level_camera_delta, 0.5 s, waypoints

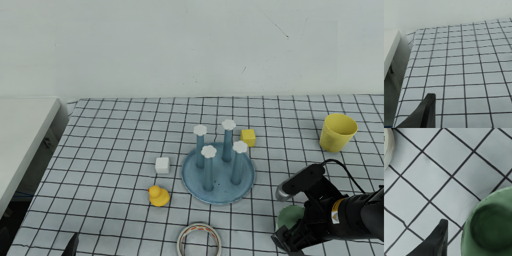R 178 512 223, -23 92 33, 83 0 56, 98. L -250 408 159, 2 31 95, 99 11 -6, 100. Camera 586, -3 73 68, 100 4 0

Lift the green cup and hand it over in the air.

R501502497500501501475
